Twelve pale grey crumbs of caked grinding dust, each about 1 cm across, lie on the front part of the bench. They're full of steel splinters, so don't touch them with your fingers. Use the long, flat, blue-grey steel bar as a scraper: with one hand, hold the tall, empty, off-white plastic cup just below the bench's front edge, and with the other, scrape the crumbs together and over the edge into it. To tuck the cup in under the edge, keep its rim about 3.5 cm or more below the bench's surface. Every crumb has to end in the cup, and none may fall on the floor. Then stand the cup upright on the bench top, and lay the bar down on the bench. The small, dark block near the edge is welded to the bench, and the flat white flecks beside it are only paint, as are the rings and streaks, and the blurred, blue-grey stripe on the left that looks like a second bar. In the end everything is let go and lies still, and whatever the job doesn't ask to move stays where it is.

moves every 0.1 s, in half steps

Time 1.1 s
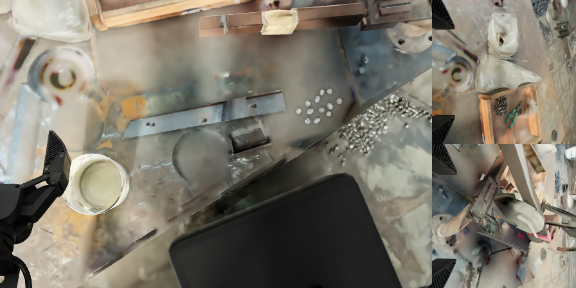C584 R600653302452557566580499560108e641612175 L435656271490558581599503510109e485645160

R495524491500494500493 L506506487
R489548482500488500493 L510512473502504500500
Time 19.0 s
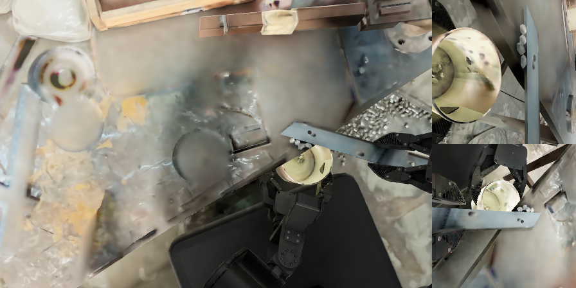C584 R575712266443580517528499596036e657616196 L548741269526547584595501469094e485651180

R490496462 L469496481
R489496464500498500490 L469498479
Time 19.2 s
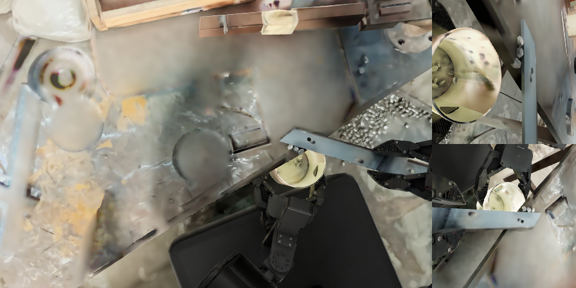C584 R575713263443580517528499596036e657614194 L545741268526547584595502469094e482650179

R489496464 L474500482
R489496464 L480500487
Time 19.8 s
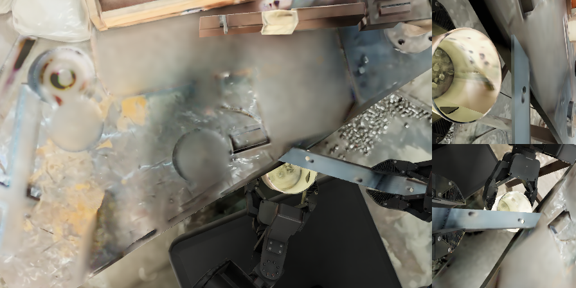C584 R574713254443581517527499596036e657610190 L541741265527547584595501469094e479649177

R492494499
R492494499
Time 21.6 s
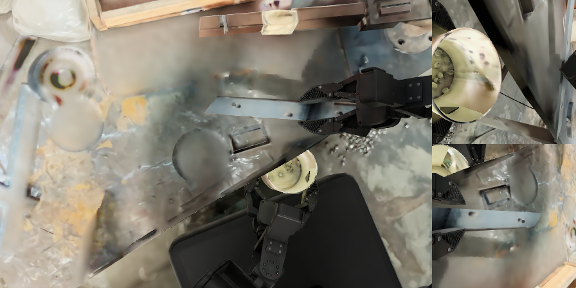C584 R539706286430572501502501600036e643639225 L541741265527547584595501469094e479649177

R449522553503492505490
R480536523
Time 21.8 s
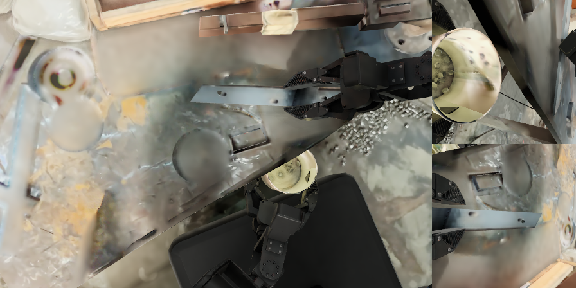C584 R535707291429570500500499600036e639641230 L541741265527547584595501469094e479649177

R498536502
R502526500
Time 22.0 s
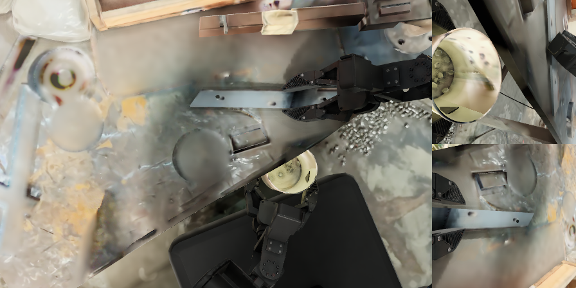C584 R535711291429570500499499600036e638642230 L541741265527547584595501469094e479649177

R502512502
R502506502
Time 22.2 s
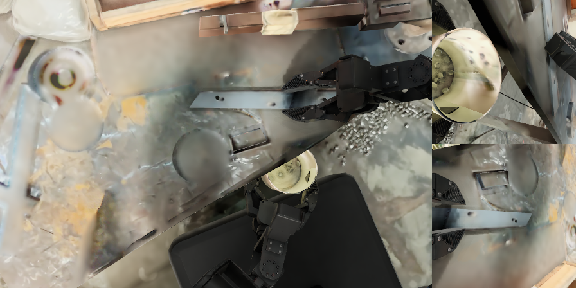C584 R535711291429570500499499600036e638642230 L541741265527547584595501469094e479649177

hold
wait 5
R500500500500500500519 L492502476
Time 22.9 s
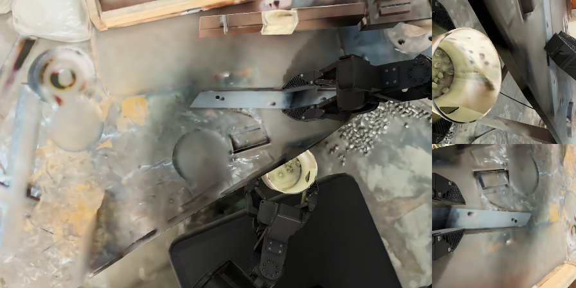C584 R535712291429571500500499600036e638642230 L541741265527547584595501469094e479649177

R500500500500500500519 L483504453500502500490
R500500500500500500517 L471510414498506500490
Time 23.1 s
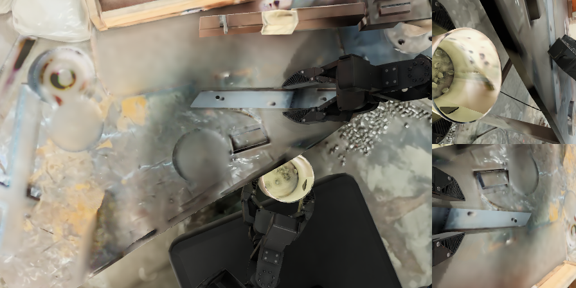C584 R535711291429571500500499600046e638642230 L539741261527547584595501469094e477648175

R500500498500500500507 L464510395498506500490
R509484497 L455500386498506500490
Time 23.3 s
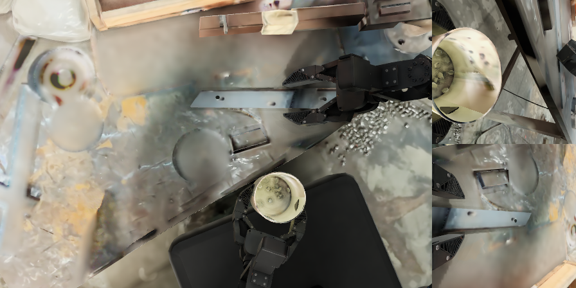C584 R535711291429571500500499600052e638642230 L534741248529547583594501467094e473646169

R517468497 L454484390500506500490
R541458482499506508500 L451438424e430442432
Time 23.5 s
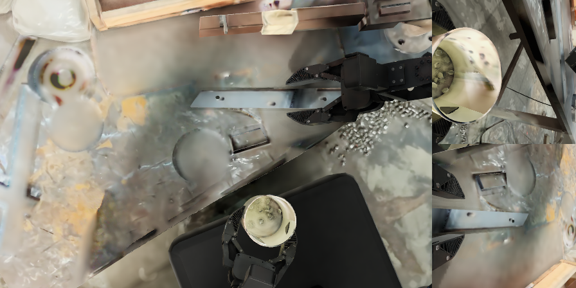C584 R536707291428569501500499600053e641640228 L529738238531547583594501465094e468641164

R560458465500512514500 L453400452e409422433
R563476457498512512500 L450374480
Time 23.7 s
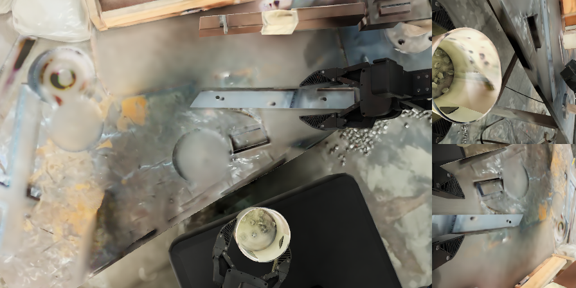C584 R542703287424565504504499600053e646637222 L524728234531547583593501465094e458634158

R553484462498510510500 L454372483500498500490
R531494481499506504500 L458372485
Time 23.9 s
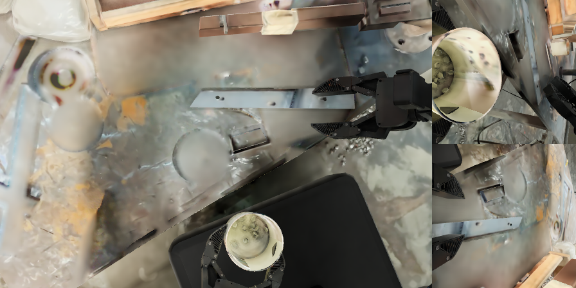C584 R546701284423563506507499600053e649634217 L519715232530548583594501465094e449624155

R516502490 L458372485
L440396519502498498490
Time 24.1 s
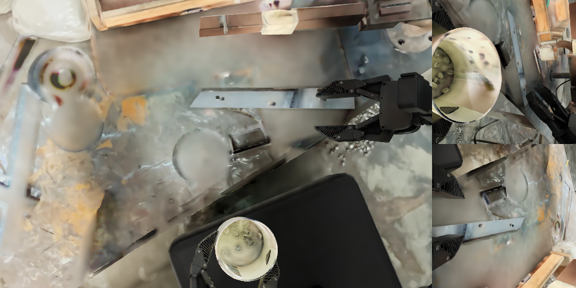C584 R547701284423563506508500600053e649633216 L514703231530548583594501466094e441615155

L427420551e443424515
L417458588502496500490e462454520
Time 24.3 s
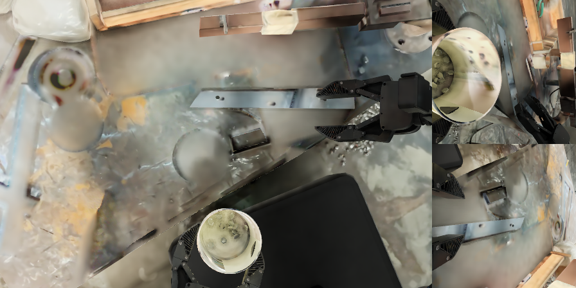C584 R547701284423563506508500600053e649633216 L507697237529548583594500467094e436608157

L417486604
L417498615
